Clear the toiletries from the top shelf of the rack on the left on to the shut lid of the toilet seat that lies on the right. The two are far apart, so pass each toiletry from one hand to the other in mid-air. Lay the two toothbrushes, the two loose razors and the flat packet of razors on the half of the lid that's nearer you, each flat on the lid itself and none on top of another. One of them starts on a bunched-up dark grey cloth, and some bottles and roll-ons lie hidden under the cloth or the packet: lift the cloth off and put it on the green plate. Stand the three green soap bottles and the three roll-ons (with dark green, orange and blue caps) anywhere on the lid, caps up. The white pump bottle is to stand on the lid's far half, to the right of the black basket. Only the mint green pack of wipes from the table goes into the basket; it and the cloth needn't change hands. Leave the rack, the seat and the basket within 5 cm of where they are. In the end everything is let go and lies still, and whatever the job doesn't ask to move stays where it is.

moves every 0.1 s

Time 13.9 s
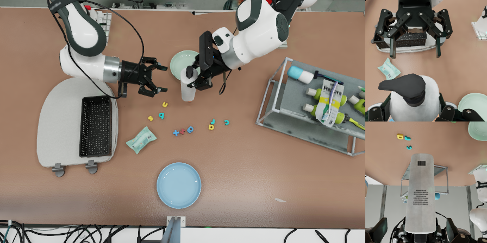C571 R488682357593536502498499600089e377597445 L504680358433574501501499600067e605594456

R512503499499503498500 L494499494
R512503499499503498500 L496502498
R510501498499503498500 L499503500
R508499498499502498500
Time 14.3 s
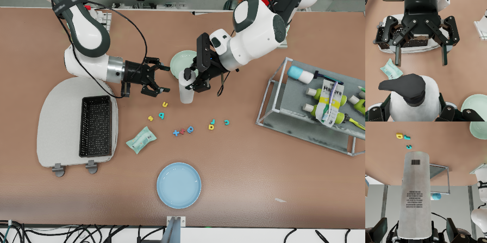C571 R490684357593536501500499600089e377597444 L503681356433574501501500600067e602595455

R505498497 L501499502
R504497496 L501497502
R504497496 L501497502
R504497496 L501497502
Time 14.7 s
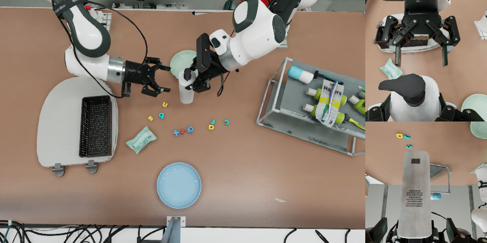C571 R490683357594535500500499600089e378597444 L503681356433574501501500600067e602595455

R504498497 L501497502
R503499498 L501497502
R502499498 L501497503
R502500498 L501497503
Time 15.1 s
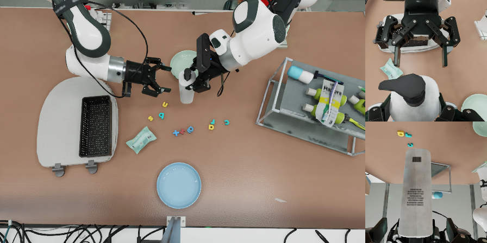C571 R491683357594534499501500600089e378597444 L503681356433574501501500600067e602595455

R501500499 L501497503
L501498502
L502499502
L502501502
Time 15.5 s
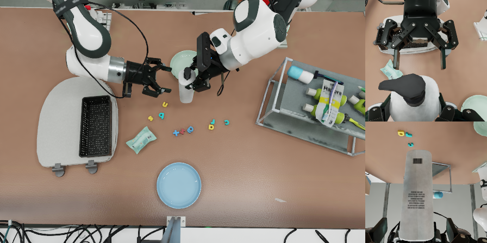C571 R491683357594534499501500600089e378597444 L502680356433574501501500600067e603595455

L502502502
L502503502
L502502502
L501501501
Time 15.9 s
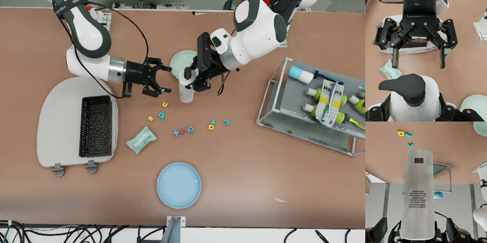C571 R491683357594534499501500600089e378597444 L503680357433574501501500600067e603595456

hold
hold
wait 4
R513504500
R523508499
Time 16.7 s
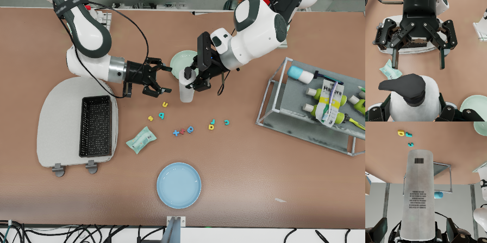C571 R492683357594534499501500600089e378597443 L503680357432574501501500600067e603595456

R530510499501500501500
R526510498
R523510496
R519508494
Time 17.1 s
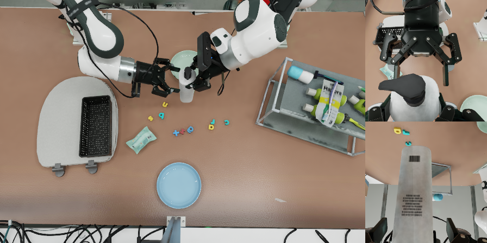C571 R500686358594535499501500600089e381599441 L503680357432574501501500600067e603595456

R516507494
R515506495
R513505496
R512504496
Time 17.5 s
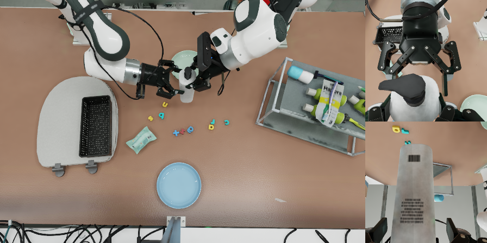C571 R504688357594535499501499600089e383601438 L503680357433574501501500600067e603595456

R511503496
R511503496
R510503497
R508503497
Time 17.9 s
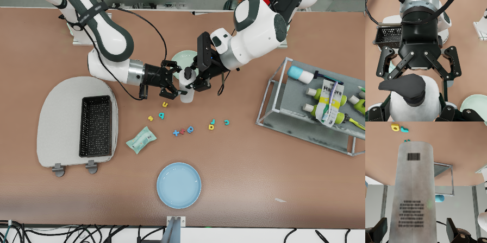C571 R506688357594535499501499600089e384602437 L503680357433574501501500600067e603595456

R505502497
R503501497
R502501497
R501501498500500500460
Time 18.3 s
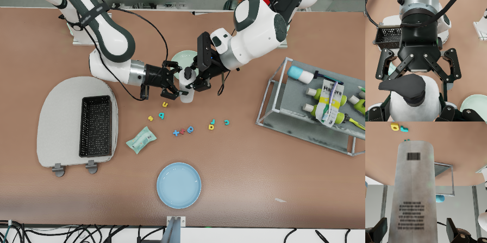C571 R507689357594535499501499600088e385603436 L503680357433574501501500600067e603595456

R501501498500500500460
R501501499500500500460
R501500499500500500460
R501500501500499500460
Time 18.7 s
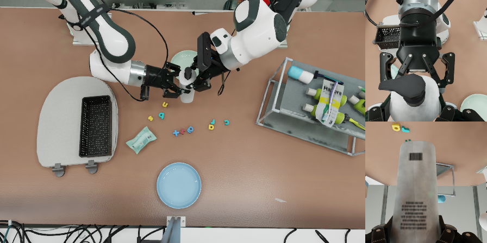C571 R507689356594535499502499600064e385603436 L503680357433574501501500600067e603595456

R501499501500500500460
R501499501500500500460
hold
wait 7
L499499500500500500523
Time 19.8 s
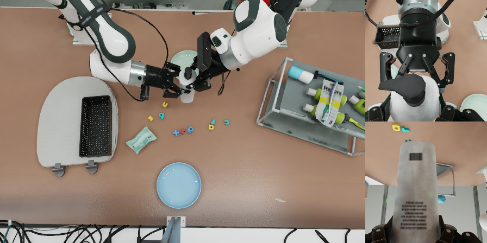C571 R507689356594535499502499600064e385603436 L503680357433574501501500600067e604595456

L499499500500500500523
L499499500500500500523
L500501500500500500517
R498495498 L502508501
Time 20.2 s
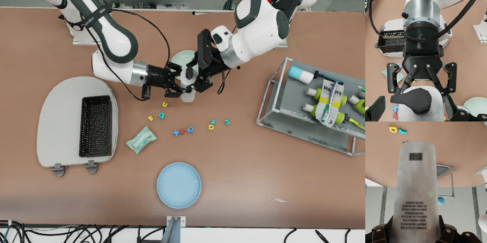C571 R508691357593536500501498600064e385603435 L502677356431573500501501600089e604594456

R496492495 L503514502
R496492495 L503515502
R496492496 L503513501
R496494498 L501510500
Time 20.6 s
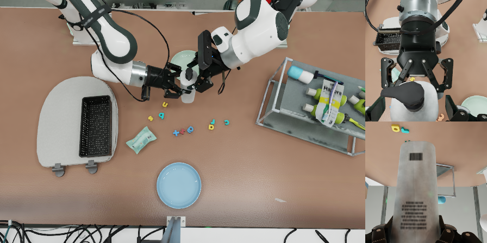C571 R508690356593536499502499600064e385603435 L503679357432573501501500600089e604594456

R497495501 L500506498
R498496503 L499504497
R498497504 L499502497
R489504504 L511491496499499499500
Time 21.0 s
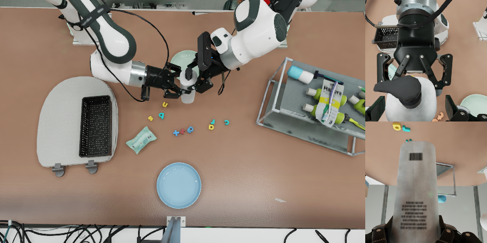C571 R508689355594535499502499600064e385603435 L503681357433574501501499600089e604594456

R479511504 L522481496499497499500
R475514503 L527476496499497499500
R466515500 L538475499501491500500
R460512497501502500490 L547479502501486500500
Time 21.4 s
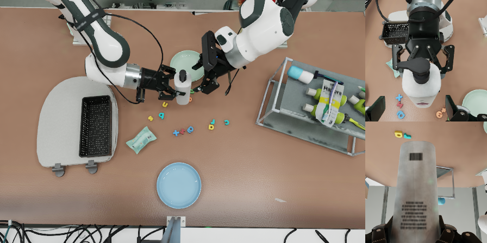C571 R501693355594535499501499600064e383603435 L509677353436577496496502600089e609593456

R460509496 L550485506502484500500
R457505493500503500490 L552489511503482500500
R455502491500504500490 L552490513503481500500
R460500492500503500490 L546491513502483501500
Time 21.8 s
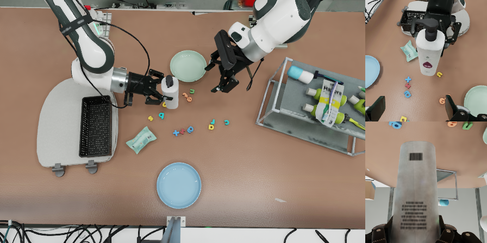C571 R489694350594535496505499600064e379601436 L523676352441579485477502597089e622591459

R458499492500503500490 L547491512502482501500
R457499492500503500490 L549493511502481500500
R461500494 L545494510502482500500
R459501493501503501490 L547493509502482500500
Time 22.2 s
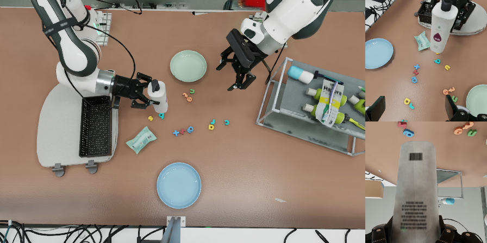C571 R477693345594533491509500600064e376600438 L536676353447581476460501591089e632591464

R457502493501503501490 L549494508501481499500
R461503495 L545494508501482499500
R459503495501501502490 L547494508501481499500
R457503494501501502490 L548494508501480499500
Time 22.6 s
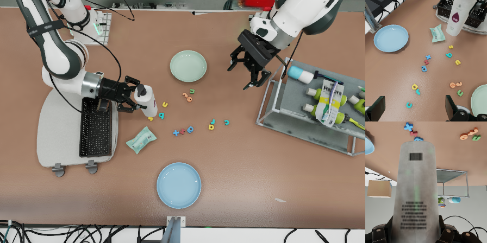C571 R466693340594532487514499599064e373599439 L549677352455583468444501583089e637591470

R461504495 L545494507501482499500
R458504494501501503490 L548494507501481499500
R457504494501501503490 L550495507502480499500
R461504496501501503490 L546495507502481499500
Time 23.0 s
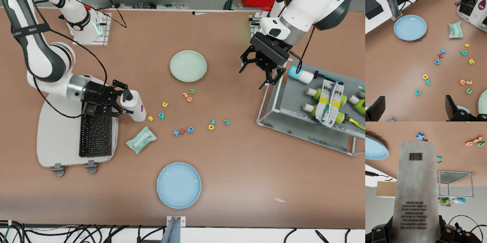C571 R453693335593533483518500598064e370598439 L561677352463585462429501570089e639591476

R460503496501501502490 L548496508502481499500
R458503495501501502490 L550496509503480498500
R462504496 L547496510503482498500
R459504495502501503490 L549495510503481498500
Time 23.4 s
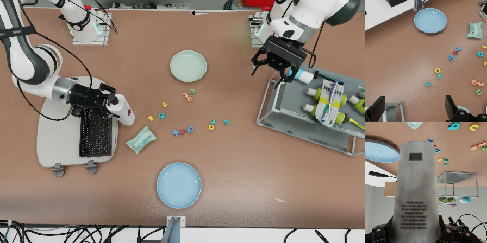C571 R441692331592532479522500598064e367598439 L574677351472586458417500556089e639591482

R458505494502501503490 L551495510503480498500
R462504494502501502490 L547496510503481498500
R461503493502501502490 L549496509503480498460
R459503491502501502490 L550496509503479498460
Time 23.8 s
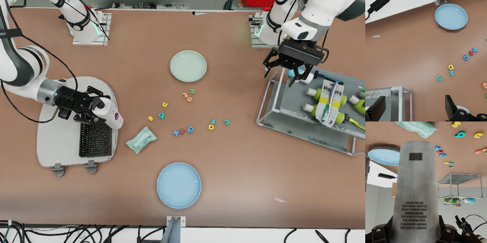C571 R429692327592532476525501597064e364598439 L586677351481588457408499540080e639592487

R463504491502501502490 L547496509503481498460
R461504489502501502490 L549496509503480498462
R460505488503501502490 L550496509503479498479
R464506488503500502490 L547496509503481498485
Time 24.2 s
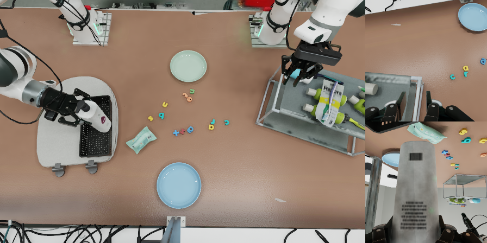C571 R417691323590532472529502596064e362598438 L599678351490590458402499522034e637592490

R462507486503501502490 L548495509503480498500
R460509484504501502490 L550495508504479498500
R464511485505501502490 L546494507503480498500
R462512483505501501490 L548493506503480498500
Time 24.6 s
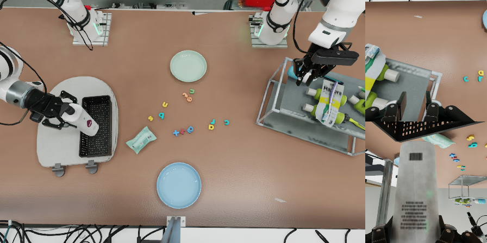C571 R405689319589532468533503594064e359598438 L612679352498592460400499503033e635592491

R460513482505501501490 L549492505503479498500
R464513483505500501490 L545492505503481498500
R461515482505501501490 L547492504504480498500
R460516481506501501490 L549493502504479498500
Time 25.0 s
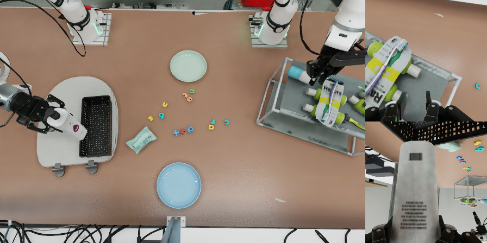C571 R394689314588532464536504593064e356600435 L625678353504593464401498485033e633592492

R464516482506501501490 L545494501504480498500
R462518482506501501490 L547496499504479498500
R460520481506501501490 L549498498505478499500
R464520483506500501490 L546499497505480499500
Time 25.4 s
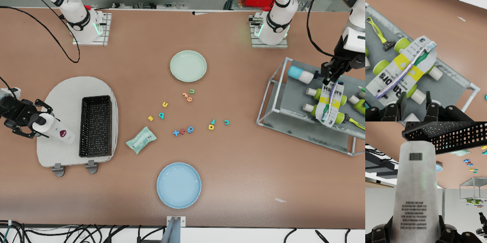C571 R382690310586532461540504592064e353602432 L637678354509594468406498466033e632592491

R461523482506501501490 L549499496505479499500
R460525482506501501490 L551499496505479499500
R464525483506501501490 L547499497505480499500
R463528483505501500490 L549499497505479499500
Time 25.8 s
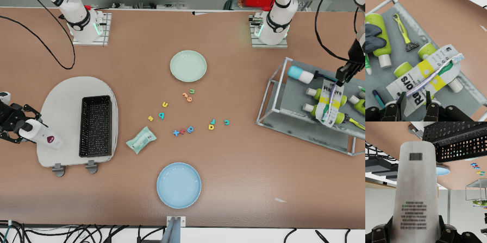C571 R370693305585532458544504590064e350606428 L649678353513595473414498449033e630591487

R461530483505501500490 L551498497505478500500
R465529484506500500490 L547498497505480500500
R463531483505500500490 L549498497505480500500
R464530483505500501490 L547498497505480501500
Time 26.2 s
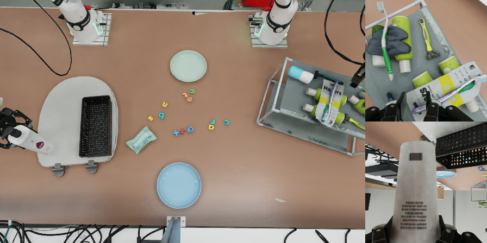C571 R359697300583531455547504588064e346610423 L662679353516597479425499434033e630590481

R466530484505500501490 L544498497505481501500
R476526488506500501490 L533498498504485501500
R484528492506499500490 L527498498503487501500
R491530495506498500490 L522498499503488501500
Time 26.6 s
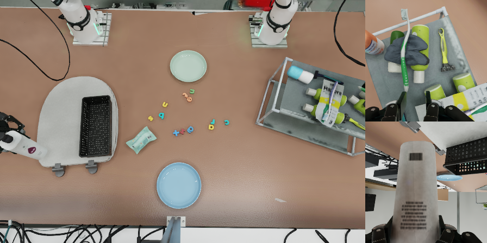C571 R351700297582532453549504587064e342615419 L671679353518597484434500425033e630590476

R494530496506498500490 L521497499503489502500
R494530497506498500490 L519497500503490502500
R494528497505498500490 L517497500502491502500
R494526498505498500490 L514498499502492502500
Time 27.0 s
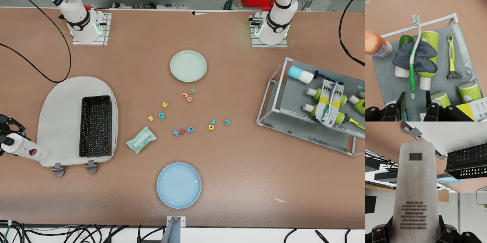C571 R350704296582532453549503587064e341617417 L677679353519597487440501420033e631590473

R495524498504498500490 L512498500502492502500
R495524499504498500490 L511498500502492503500
R495524499504498500490 L511497500501492503500
R497522499504498500490 L509497500501494503500
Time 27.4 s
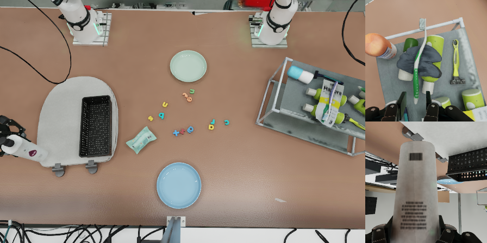C571 R348707295582532453549502587064e341619416 L680679353519597488444501417033e631590471

R498520499504498500490 L506497500501495502500
R499517500503498500490 L502497500501496502500
R500516500503498500490 L501497500501497502500
R500515501503498500490 L500497500501497502500
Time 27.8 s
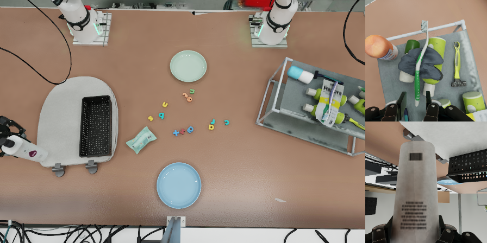C571 R348708295582532453550502587064e340620415 L681679353519597489445501417033e631590471

R500515501503498500490 L500497500501497502500
R500515501503498500490 L501498500501497502500
R500512501503498501490
R500507500
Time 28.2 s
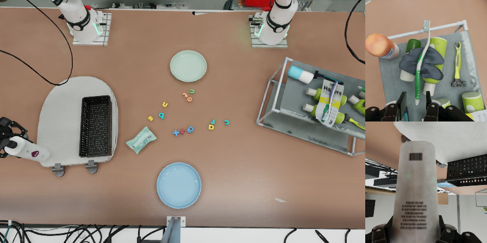C571 R348712295582534455548501588064e340621414 L681678353518598490447501415033e631590470

hold
R501496500
R501495500
R501496501
